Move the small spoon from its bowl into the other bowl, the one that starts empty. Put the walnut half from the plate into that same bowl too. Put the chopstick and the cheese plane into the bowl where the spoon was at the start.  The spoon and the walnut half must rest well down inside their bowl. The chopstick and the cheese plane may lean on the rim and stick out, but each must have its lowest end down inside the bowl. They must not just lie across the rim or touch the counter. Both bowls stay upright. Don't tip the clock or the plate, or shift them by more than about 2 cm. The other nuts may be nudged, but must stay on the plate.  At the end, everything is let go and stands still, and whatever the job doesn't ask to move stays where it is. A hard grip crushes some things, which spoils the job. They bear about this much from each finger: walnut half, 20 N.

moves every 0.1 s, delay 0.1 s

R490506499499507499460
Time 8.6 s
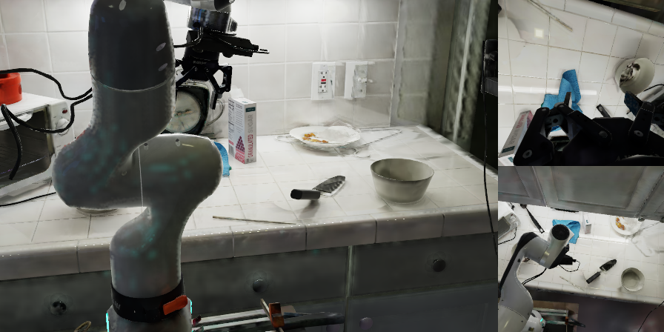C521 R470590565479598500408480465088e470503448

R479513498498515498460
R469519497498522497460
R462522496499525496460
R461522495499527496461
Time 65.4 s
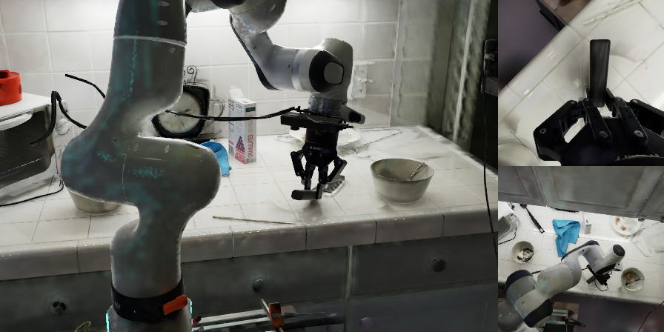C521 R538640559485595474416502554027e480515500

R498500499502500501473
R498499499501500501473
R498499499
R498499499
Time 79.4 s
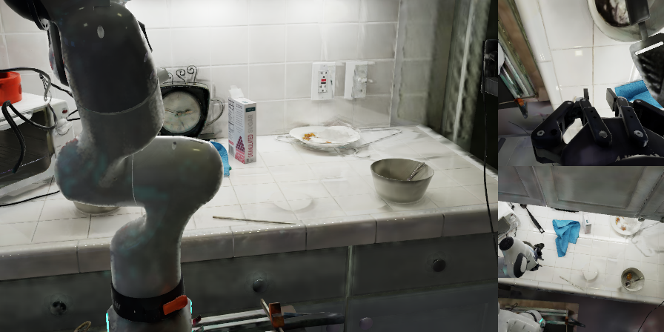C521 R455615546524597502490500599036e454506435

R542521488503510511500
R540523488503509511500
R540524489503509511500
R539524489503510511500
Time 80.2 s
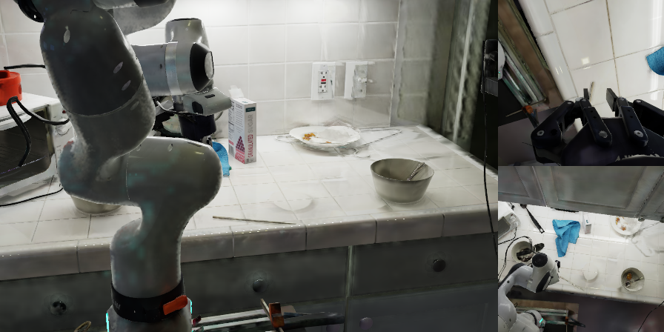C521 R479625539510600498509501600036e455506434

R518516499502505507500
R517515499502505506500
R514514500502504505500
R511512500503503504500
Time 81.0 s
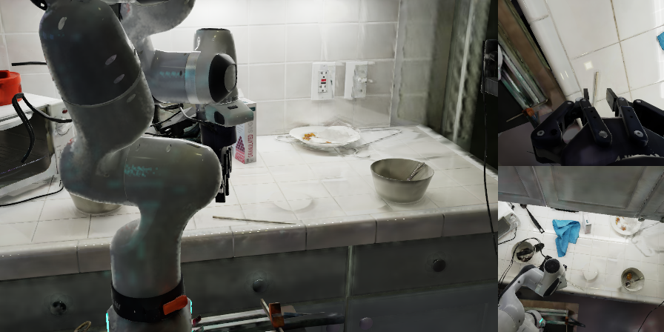C521 R487630536503600497516502599036e456504439

R507509502503502503500
R505507503503501503500
R503506503503501502500
R502505503503501502500
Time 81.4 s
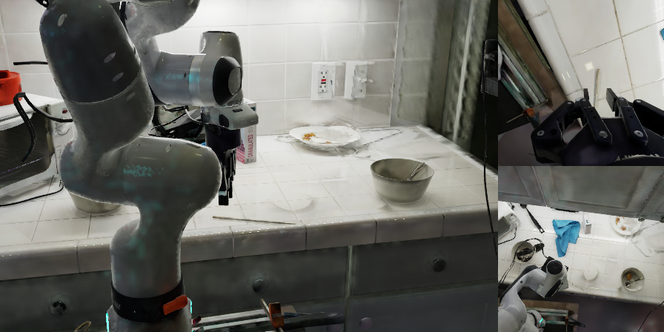C521 R489631536502600497517502598036e457504440

R502504503503501502500
R502504503503501502500
R502505502
R501504501
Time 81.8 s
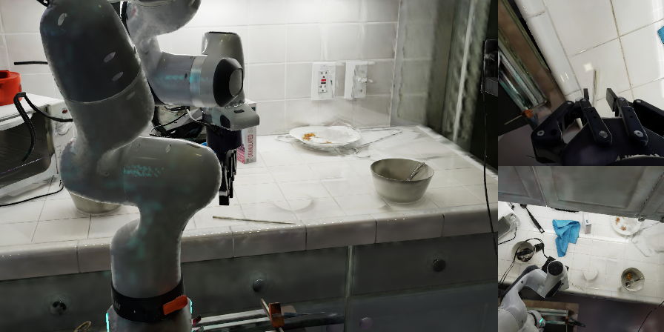C521 R489632537501600499518501598036e457504441

R500503500
hold
hold
hold
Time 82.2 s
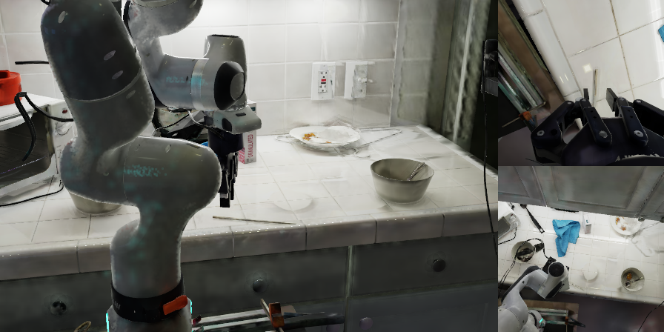C521 R489633537500600500518500598036e457504441

hold
R500502500
R500505501
R501506501
R501508501
R501510501
R501509501
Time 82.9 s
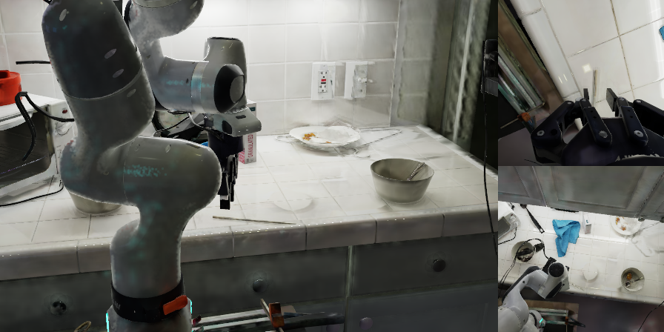C521 R490634537500600500518500598036e458503443

R502510500
R502510501
R502509501
R502509501
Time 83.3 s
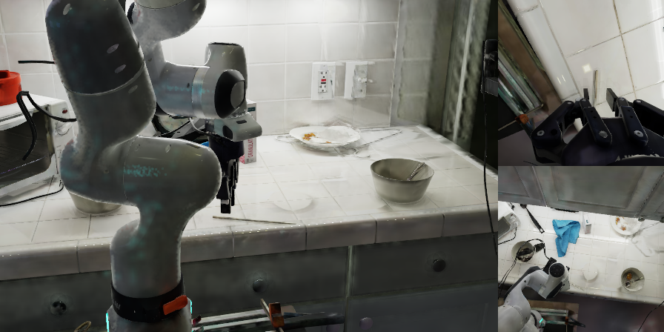C521 R490637537500600500518500598036e458503446

R501510501
R501507500
R501508500
R501508500
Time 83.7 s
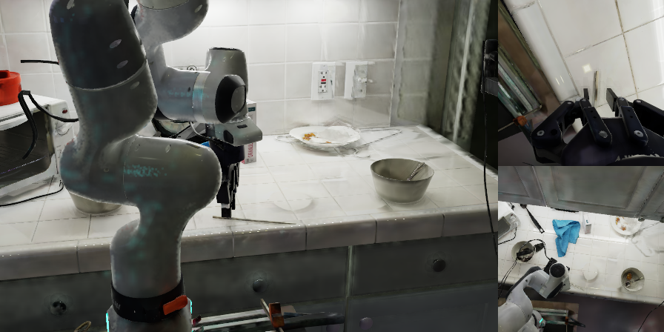C521 R490639537500600500518500598036e459502448

R500509500
R500510500
R500511500
R500511500
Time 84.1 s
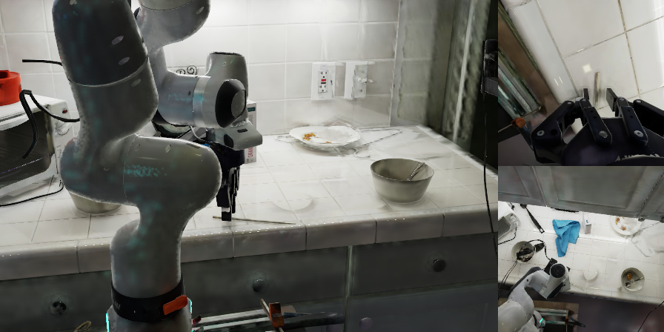C521 R490642537500600500518500598036e460502450

R500508500499500500464
R500505500499500500464
R500505500499500500467
R499502498499500500477
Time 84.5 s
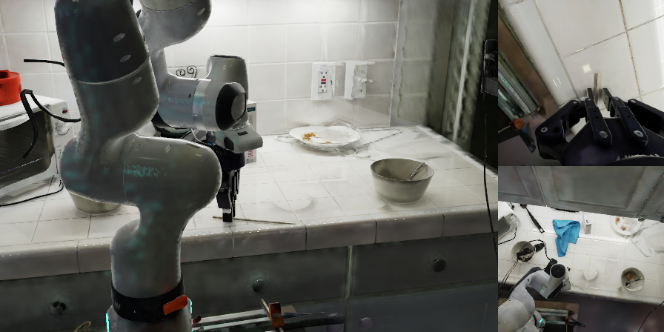C521 R490642538500600501518499598018e460502452

R499502498499500500487
R499502498
R499502498
R499502498
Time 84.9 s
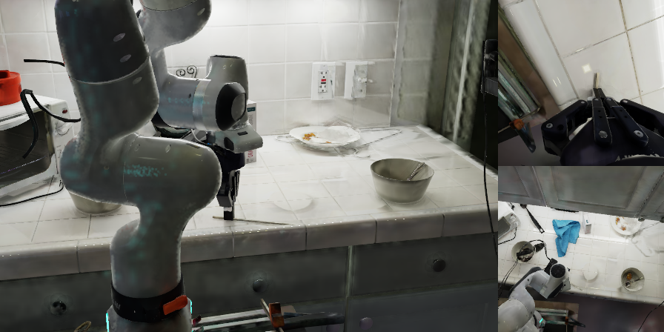C521 R490642537500600500518500598004e460502451

R499502498
R499502498
R499502498
R499502498
R499502498
R499502498
R499502498
R499502498
R499502498
R499502498
R499502498
R499502498
R499495498
R499488498
R496471498
R493454498499499501496
R481449501500497503496
R468450502501494505496
R456456502501492507496
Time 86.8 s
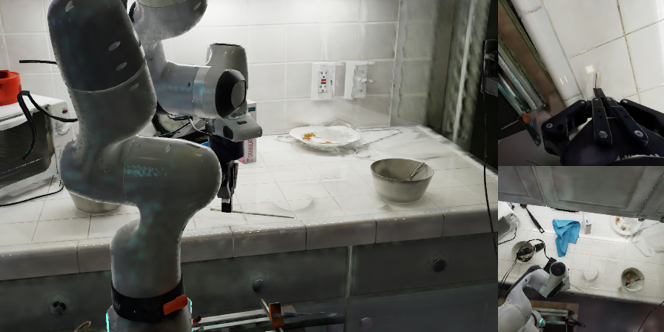C521 R488636536498600497517503598004e458503445

R462468501501493505496
R460471501501493506496
R458473500501493507496
R452472500501492508496
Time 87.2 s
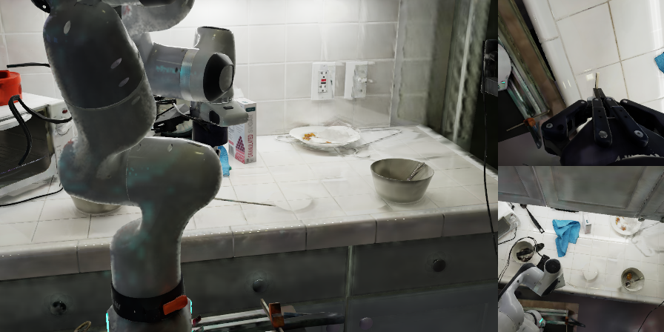C521 R478629536493600497511504599004e458505436

R461475501501493506496
R460473501501493506496
R458472500500492507496
R452470500500491508496
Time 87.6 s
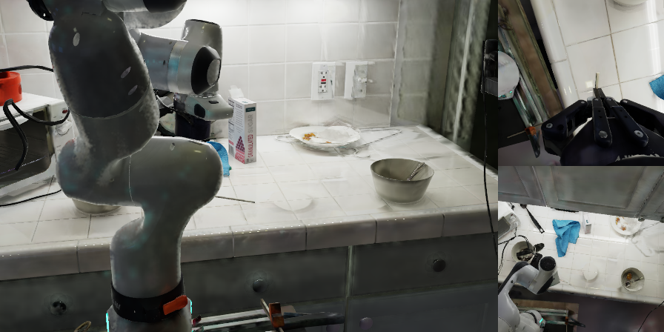C521 R467625536487599496505505600004e459506432

R461474500500493506496
R460473500501493506496
R457473499500492507496
R451471499500491508496
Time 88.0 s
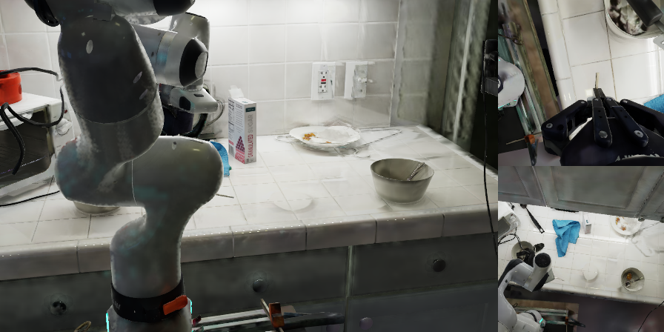C521 R456621536481598494498505600004e461507430

R461474499500493506496
R460473499500493506496
R458472498500492507496
R451470498500491508496
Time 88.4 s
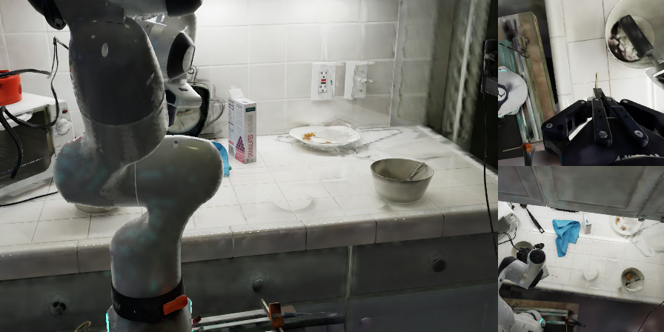C521 R445617535475597492491506599004e463508429

R460474498500493507496
R459474497500493507496
R458473497499492507496
R452471497499491508496
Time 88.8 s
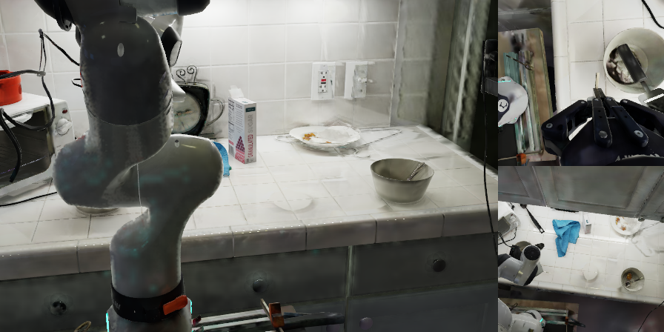C521 R434613535469595490484505599004e465508429

R461474498499493506496
R459476498499492506496
R457477498499492507496
R450476498498491508496
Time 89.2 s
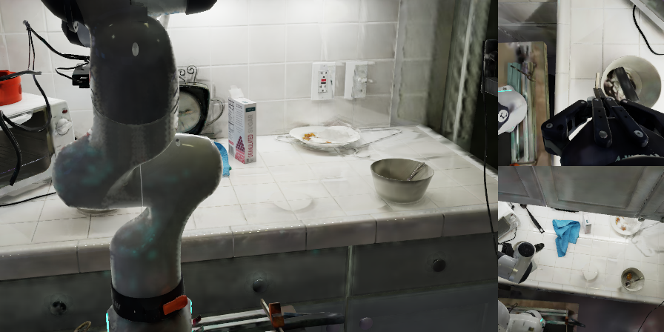C521 R423608534464593489478503597004e467508430

R460479499498492506496
R458480499498492506496
R455481499498491507496
R451482498498490508496
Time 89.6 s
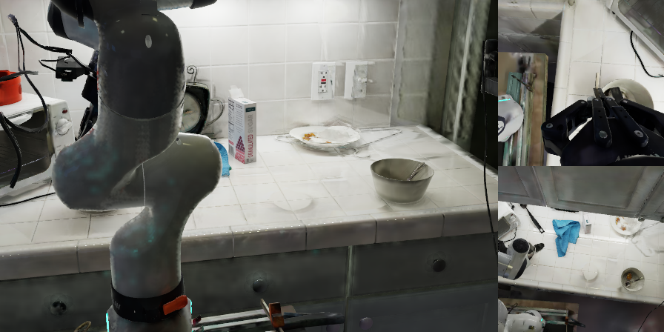C521 R412605534459590486471502596004e468506433

R458484498498492507496
R462486499498492506496
R466487500498493505496
R468487501499494505496
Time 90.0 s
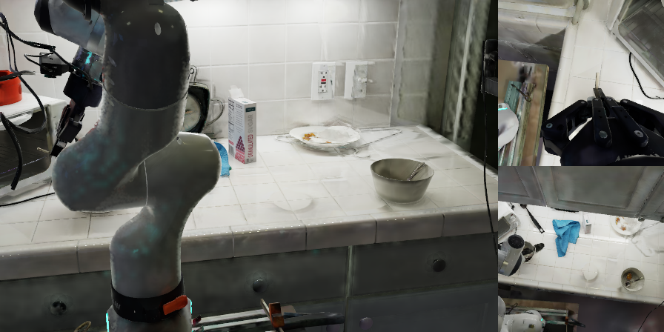C521 R401603533455587481465502593004e468505438

R470488501499495504496
R474488501500495504496
R477489501500496503496
R479489502500496503496
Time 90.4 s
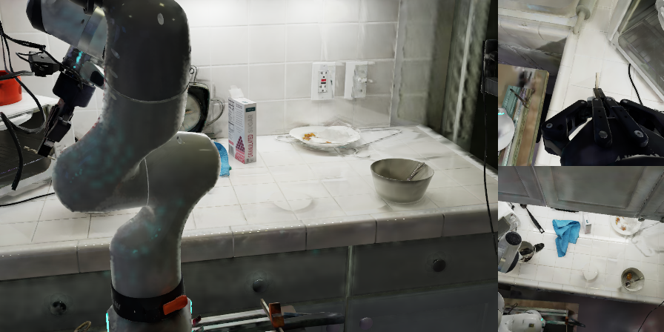C521 R395602533453585478461502592004e467504442

R480489502500497503496
R480489502500497503496
R480489502501497503496
R483489502501497503496
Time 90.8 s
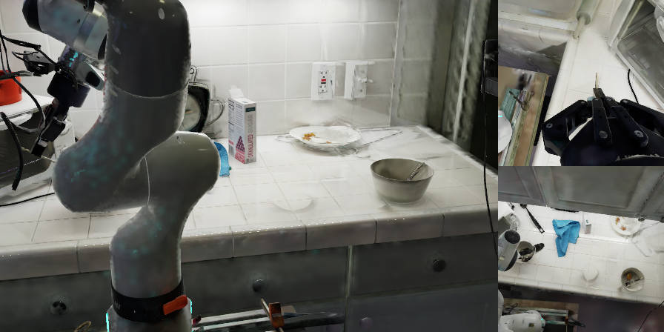C521 R392602533452584476459502591004e467503444

R486490502501498502496
R489490502
R490490502
R490489502
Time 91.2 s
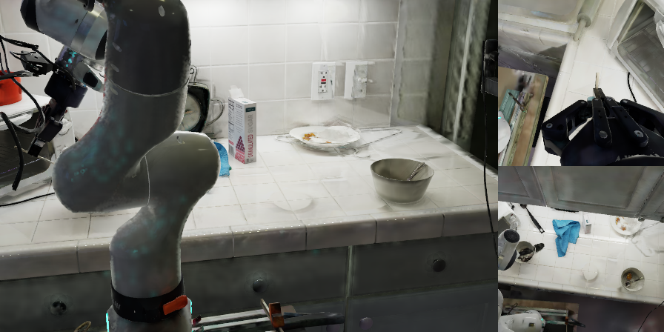C521 R390602533451584476458502591004e466503445

R490489502
R492491502
R495494501
R498497500
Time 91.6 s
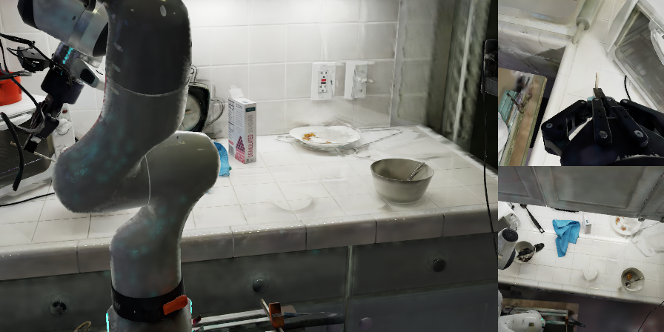C521 R388600533450584476457499590004e467503445

hold
hold
hold
R505510501
R510520504
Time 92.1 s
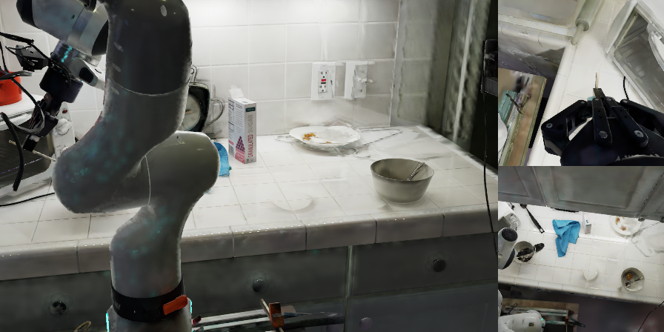C521 R388600533450583476456499590004e466503446

R515530506
R520536509
R518529507
R518527507
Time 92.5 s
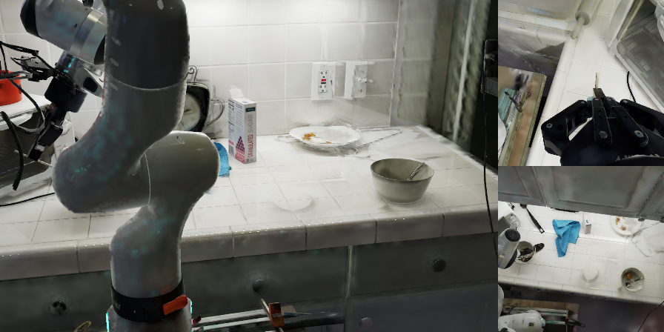C521 R391608535451584475457502590004e465502450

R517523507
R516521506
R516519506
R515517505
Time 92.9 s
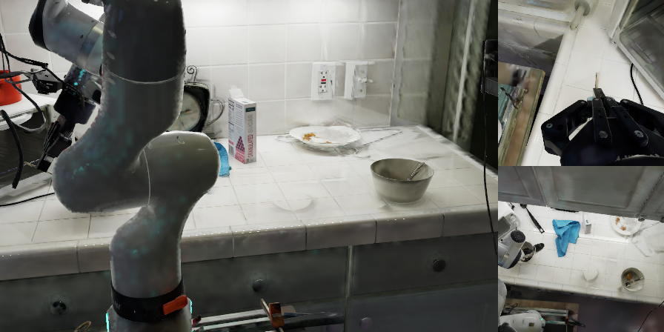C521 R393613536451584475457502590004e464502453

R514515504
R512511503
R511510503
R512509503
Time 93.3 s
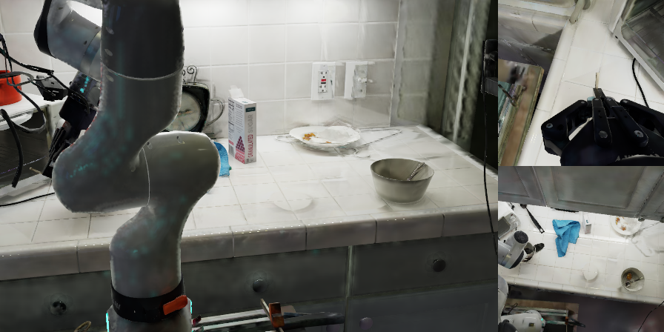C521 R395616537451583475457502590004e463502456

R512510503
R513511503
R511509502
R510507502
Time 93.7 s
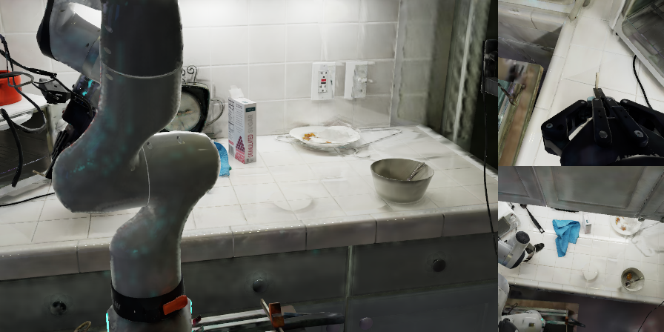C521 R396618538451583475457502590004e463502457

R509506500502500501515
R508505500502499501515
R508505500502499501513
R508504500
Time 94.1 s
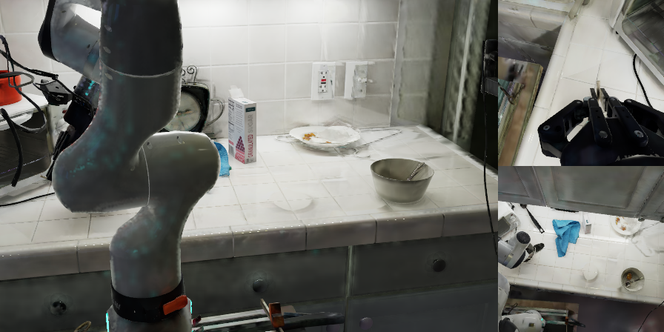C521 R397618538451583475457502590019e463502457

R507503500
R505502500
R503500500
hold
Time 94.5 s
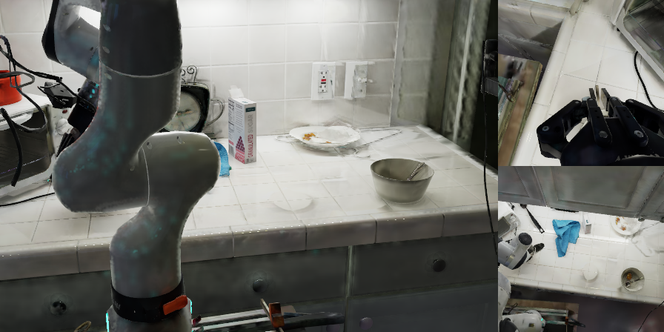C521 R398620538450583476456500590018e463502457

R500498499
R499498499
R499498499
R499498499
R499498499
R500498499
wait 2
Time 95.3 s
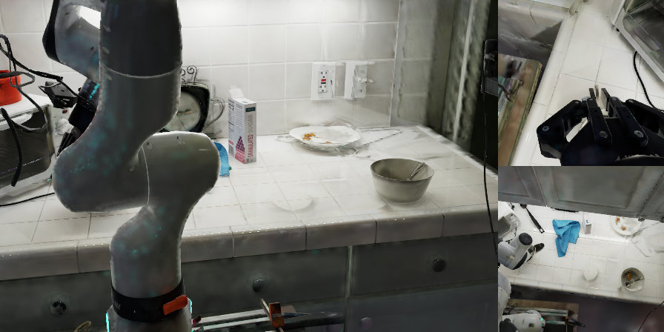C521 R398619538450583476456500590018e463502457

R502488500
R505477501
R509460503
R514446504
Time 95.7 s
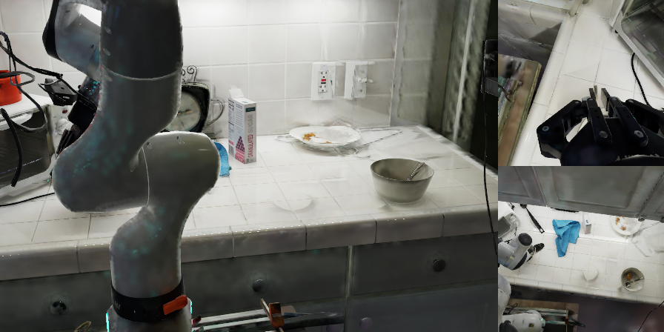C521 R398617538450583477456498590018e464502454

R518436506498500498522
R520432507498501498522
R516451505498501498520
R512472503498500497510
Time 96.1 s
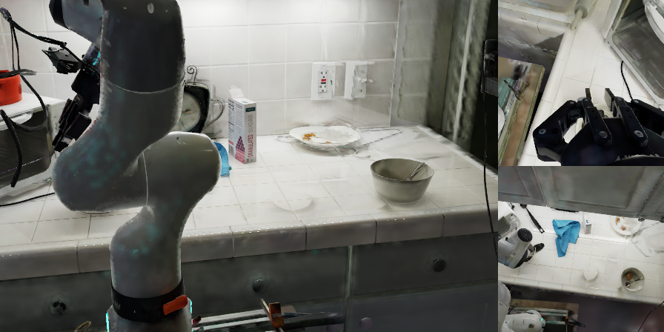C521 R402600540448583478457497590034e467503447

R508490500497500497500
R506499500496500496500
R505501500496500496500
R505501501496499496500
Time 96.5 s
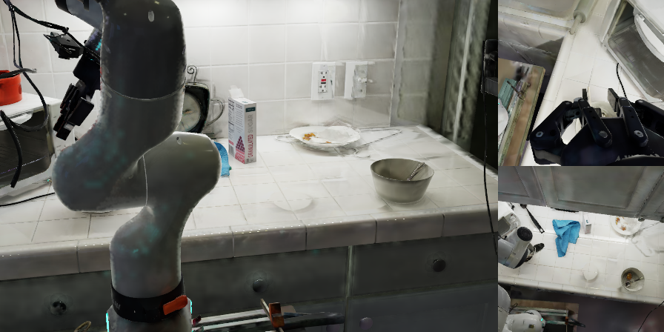C521 R403595540448583479457497590040e468504444

R504500502497499497500
R503500504
R501500504
R500501503
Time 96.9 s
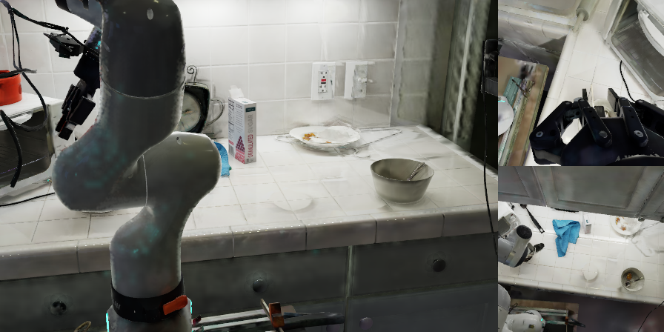C521 R404595540451584476457500590040e467503445

hold
hold
hold
hold
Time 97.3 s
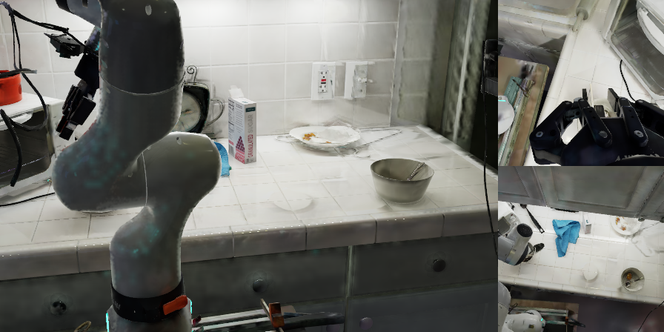C521 R404595541451584476457501590040e467503446

hold
hold
hold
hold
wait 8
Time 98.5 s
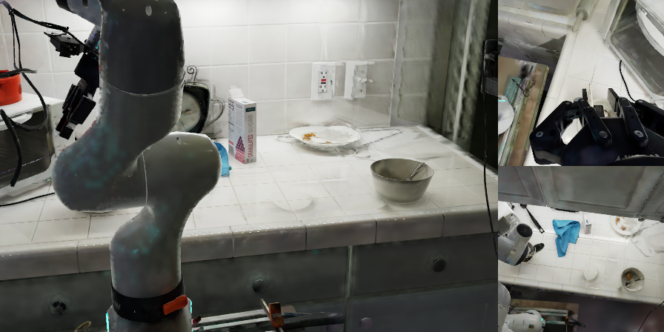C521 R404595541451584476457500590040e467503446

R500501498
R500501498
R500501498
hold
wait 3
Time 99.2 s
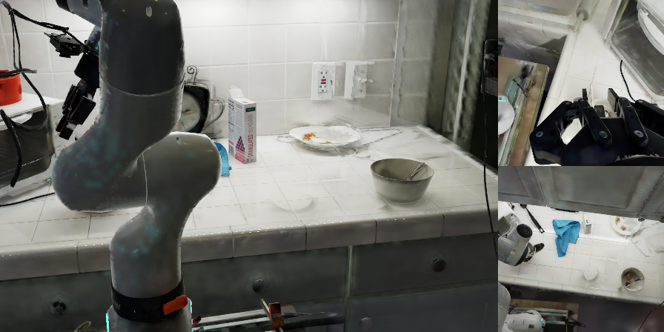C521 R404595540451584476457500590040e467503446

hold
hold
hold
hold
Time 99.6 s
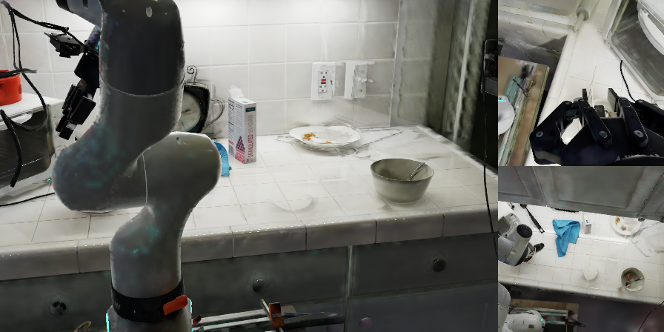C521 R404595540451584476457500590040e467503445

hold
hold
hold
hold
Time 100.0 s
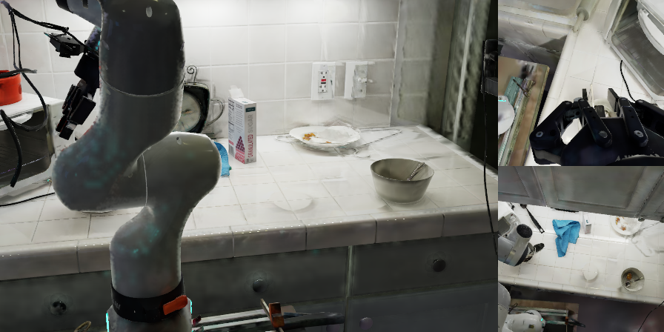C521 R404595540451584476457500590040e467503445

done
